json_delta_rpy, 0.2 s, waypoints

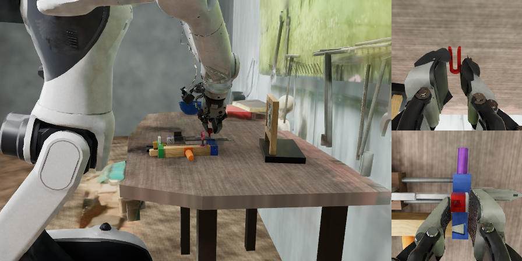R 378 1 73, -3 50 -87, 100 7 0, 18. L 421 158 75, 8 -1 -100, -4 100 -2, 10. Camera 214 -1083 336, 10 97 -24, 99 -11 0

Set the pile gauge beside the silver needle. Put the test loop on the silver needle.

{"right": {"position": {"x": -1.4, "y": 1.8, "z": -0.5}, "rotation": {"roll": -0.1, "pitch": -0.1, "yaw": 0.1}, "grip": 0.00}, "left": {"position": {"x": 0.6, "y": -0.6, "z": 0.4}, "rotation": {"roll": -0.1, "pitch": 0.5, "yaw": 0.7}, "grip": 0.00}}
